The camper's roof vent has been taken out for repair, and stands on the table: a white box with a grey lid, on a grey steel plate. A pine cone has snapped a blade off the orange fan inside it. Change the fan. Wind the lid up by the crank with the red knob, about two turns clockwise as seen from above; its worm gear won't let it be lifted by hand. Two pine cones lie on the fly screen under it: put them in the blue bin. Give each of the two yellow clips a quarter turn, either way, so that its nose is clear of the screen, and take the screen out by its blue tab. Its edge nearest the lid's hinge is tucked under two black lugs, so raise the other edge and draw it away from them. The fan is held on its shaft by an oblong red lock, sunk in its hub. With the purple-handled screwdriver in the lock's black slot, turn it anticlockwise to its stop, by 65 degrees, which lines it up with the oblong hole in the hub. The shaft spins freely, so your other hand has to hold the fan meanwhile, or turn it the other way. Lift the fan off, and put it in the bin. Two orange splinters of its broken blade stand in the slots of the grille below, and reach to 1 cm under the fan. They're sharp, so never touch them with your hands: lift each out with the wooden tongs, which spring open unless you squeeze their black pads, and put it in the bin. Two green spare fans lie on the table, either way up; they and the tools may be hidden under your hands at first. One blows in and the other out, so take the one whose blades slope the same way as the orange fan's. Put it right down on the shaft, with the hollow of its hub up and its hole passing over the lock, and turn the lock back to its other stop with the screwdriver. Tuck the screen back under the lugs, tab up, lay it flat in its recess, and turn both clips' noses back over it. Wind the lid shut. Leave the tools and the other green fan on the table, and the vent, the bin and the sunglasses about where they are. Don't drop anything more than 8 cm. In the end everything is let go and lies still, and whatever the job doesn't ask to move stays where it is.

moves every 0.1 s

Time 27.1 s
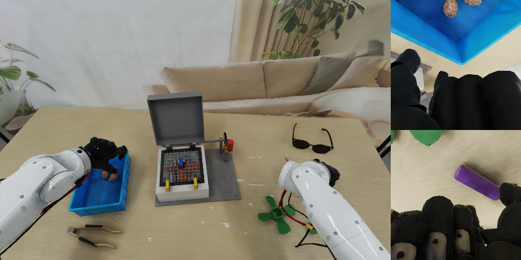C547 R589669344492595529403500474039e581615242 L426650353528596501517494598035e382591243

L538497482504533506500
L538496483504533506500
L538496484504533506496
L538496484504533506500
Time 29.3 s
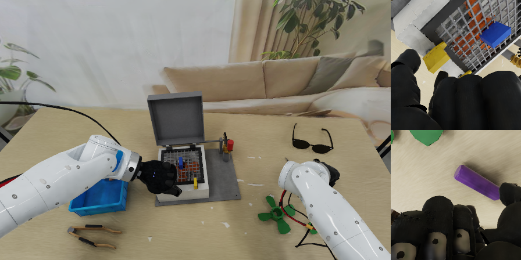C547 R589669344492595529403500474039e581615242 L468656333500600500600500506021e389586268

L500505498500500499467e499496502
L498501500
L498500501
L498500501
L499501501500486501497
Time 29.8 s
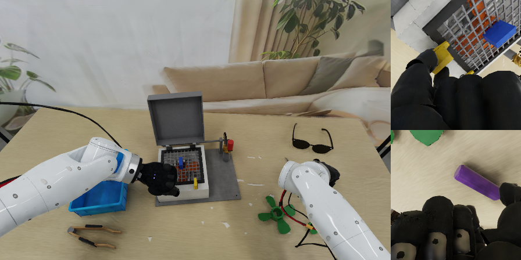C547 R589669344492595529403500474039e581615242 L468656332501600500600499506007e389585269

L500500501500472501497
L501500501501468500497
L500500501501468500497
L500500501500468500497
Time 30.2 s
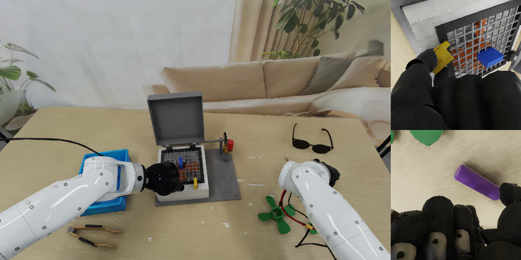C547 R589669344492595529403500474039e581615242 L470656333501600500585499552007e387592256

L500500501500467500497
L500500501500467500497
L499500500500468500497
L499500500500468500497
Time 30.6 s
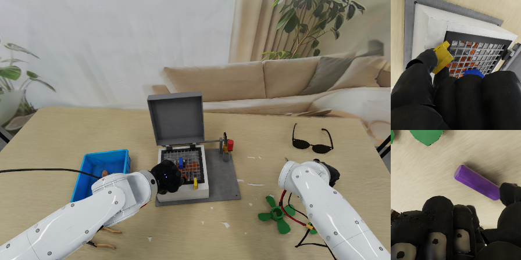C547 R589669344492595529403500474039e581615242 L470656334501600501557499582007e391599250

L499500500499468501497
L499501500499467500497
L499501500499467500497
L499501500499468500497
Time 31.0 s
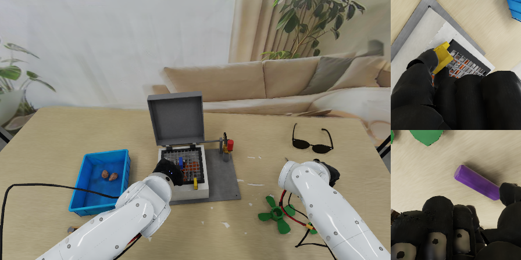C547 R589669344492595529403500474039e581615242 L470656335501600501512499599007e404609247

L499501500499468500497
L499501499499481500526
L499502498498495500526
L500501498499499500516
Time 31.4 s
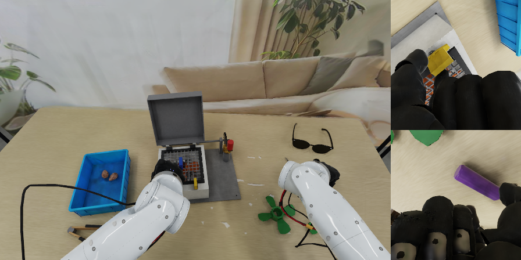C547 R589669344492595529403500474039e581615242 L470656335500600501484499599025e414613248

hold
hold
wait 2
L501484500500501500500
L501467500500503500500
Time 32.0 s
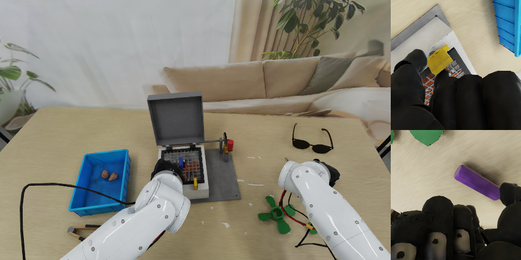C547 R589669344492595529403500474039e581615242 L470653334500600499485501599026e413612249

L506470503501515499500
L510484503501526499500
L510494501501530500500
L512494502502531500500
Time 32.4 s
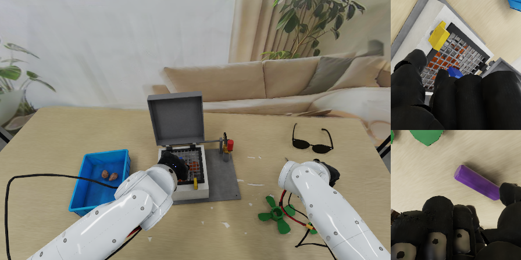C547 R589669344492595529403500474039e581615242 L475648334501600499522501598026e404608251

L512495502502531501500
L511496502501532501500
L511497502501532500500
L510497503501531501500
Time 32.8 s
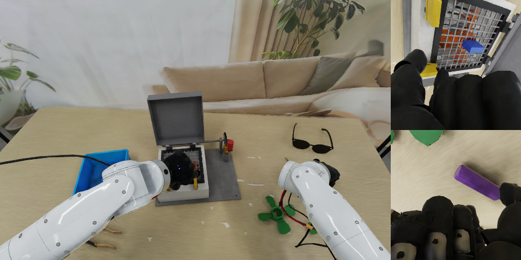C547 R589669344492595529403500474039e581615242 L480647334501600500560499580026e397601255

L511498503501531501500
L512498503501532501500
L510499503500531501500
L511499503500531501500
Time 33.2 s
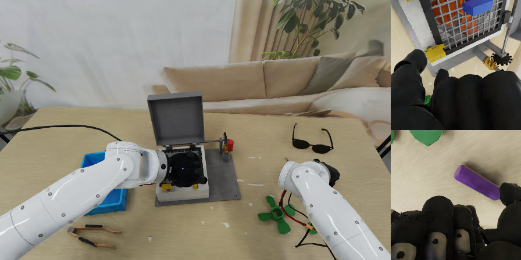C547 R589669344492595529403500474039e581615242 L487646333501600500593499538026e396594266

L512499503501531501500
L513498502500531501500
L506499502500518501500
L500500504500504501500e500489511
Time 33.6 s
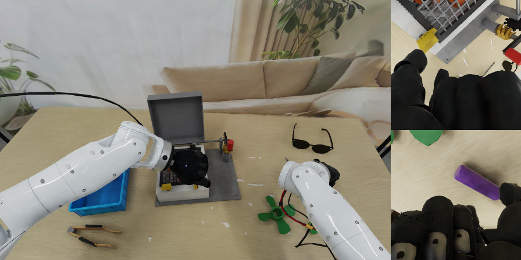C547 R589669344492595529403500474039e581615242 L491645334501600500600499506026e399588276

L499502500e498494504
L498501501
L498500501
L498499501
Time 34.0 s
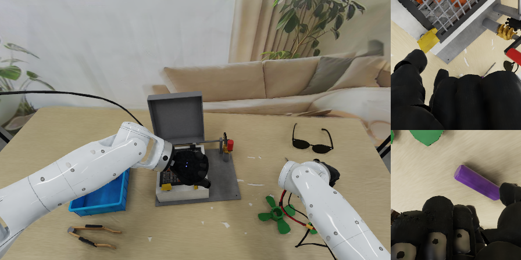C547 R589669344492595529403500474039e581615242 L491645334500600500600500506026e399587277

L499500501
hold
hold
L500514500
L501529500
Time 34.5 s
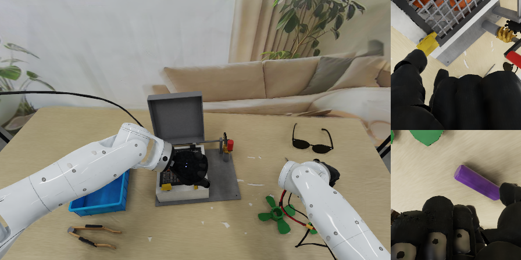C547 R589669344492595529403500474039e581615242 L491648335500600501600500506026e400587277

L500531498
L500526497
L500514498500500500473e502498503
L501506497499500500473e500496503
